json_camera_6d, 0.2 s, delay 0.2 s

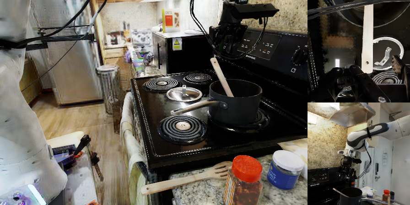R 261 -197 706, -1 76 65, -96 18 -23, 55. Camera 394, -6 -89 -45
{"arm": {"position": [0.261, -0.197, 0.706], "rotation": [0.290, 0.626, -0.724, -0.957, 0.178, -0.230], "gripper": 0.055}}

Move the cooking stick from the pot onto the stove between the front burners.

{"arm": {"position": [0.266, -0.158, 0.743], "rotation": [0.252, 0.631, -0.734, -0.968, 0.160, -0.194], "gripper": 0.056}}
